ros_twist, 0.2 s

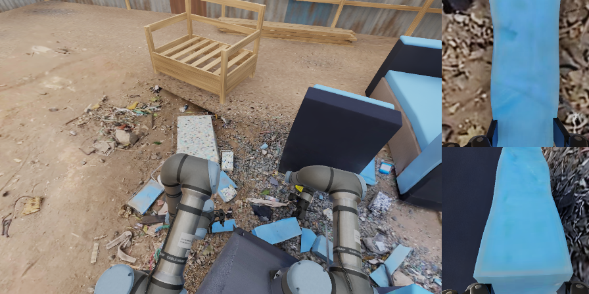R 373 -503 78, -80 53 -29, 37 6 -93, 59. L 378 26 32, 0 -2 -100, -99 -12 0, 58. Camera -112 3 1326, 67 -4 -74, -3 -100 3

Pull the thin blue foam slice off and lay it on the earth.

right_twist: {linear: {x: -0.005, y: 0.007, z: -0.005}, angular: {x: -0.01, y: 0.06, z: -0.02}}
right_gripper: {position: 0.019}
left_twist: {linear: {x: -0.001, y: 0.000, z: -0.007}, angular: {x: 0.00, y: 0.00, z: 0.00}}
left_gripper: {position: 0.045}
